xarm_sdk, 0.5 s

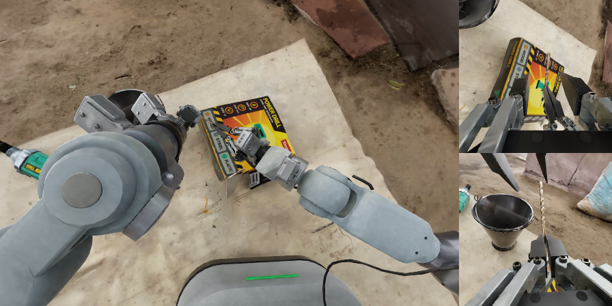R 461 176 352, 58 72 -38, 81 -51 28, 4. L 461 230 401, 52 -21 -83, 59 -61 53, 37. Camera 298 201 852, 18 -12 -98, -2 -99 12
right.set_servo_cartesian([461.2, 175.6, 352.0, 143.6, -62.0, 90.7])
right.set_gripper_position(37)
left.set_servo_cartesian([460.8, 229.9, 401.1, 147.5, -10.9, 51.3])
left.set_gripper_position(313)

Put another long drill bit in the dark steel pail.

right.set_servo_cartesian([461.8, 174.6, 349.8, 143.6, -61.7, 90.7])
right.set_gripper_position(0)
left.set_servo_cartesian([472.0, 221.3, 386.6, 146.7, -10.2, 51.3])
left.set_gripper_position(310)
